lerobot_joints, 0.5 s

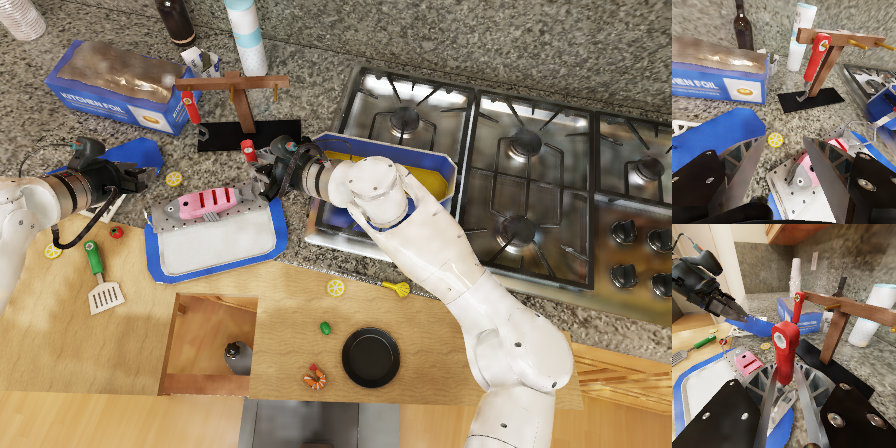R joints -21 -63 24 -77 60 31 20, 599 124 152, 42 81 -40, 89 -47 -1, 20. L joints 26 -14 -33 -89 -89 51 -3, 583 355 130, 68 -28 -68, -24 -96 15, 47. Camera 174 -56 849, 40 2 -92, 5 -100 0
{"right_j1.pos": -20.6, "right_j2.pos": -63.2, "right_j3.pos": 24.3, "right_j4.pos": -77.2, "right_j5.pos": 60.0, "right_j6.pos": 31.0, "right_j7.pos": 20.3, "right_grip.pos": 23, "left_j1.pos": 25.7, "left_j2.pos": -13.7, "left_j3.pos": -33.4, "left_j4.pos": -89.0, "left_j5.pos": -88.7, "left_j6.pos": 51.2, "left_j7.pos": -3.5, "left_grip.pos": 55}

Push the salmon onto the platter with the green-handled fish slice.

{"right_j1.pos": -20.6, "right_j2.pos": -63.2, "right_j3.pos": 24.3, "right_j4.pos": -77.2, "right_j5.pos": 60.0, "right_j6.pos": 31.0, "right_j7.pos": 20.3, "right_grip.pos": 8, "left_j1.pos": 25.9, "left_j2.pos": -8.6, "left_j3.pos": -35.0, "left_j4.pos": -97.0, "left_j5.pos": -116.9, "left_j6.pos": 58.1, "left_j7.pos": 27.7, "left_grip.pos": 55}
